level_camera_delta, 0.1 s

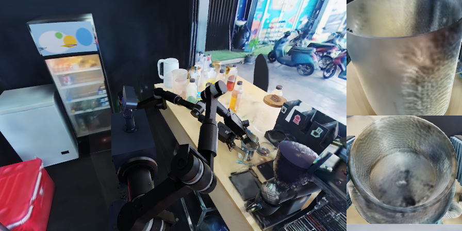R 402 627 662, 73 67 -10, -14 0 -99, 65. L 396 701 672, 77 24 -59, -61 0 -79, 75. Base. Camera 753, 0 58 81, 100 0 0

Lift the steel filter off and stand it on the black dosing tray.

R500495501500500500460 L500500500500500500459
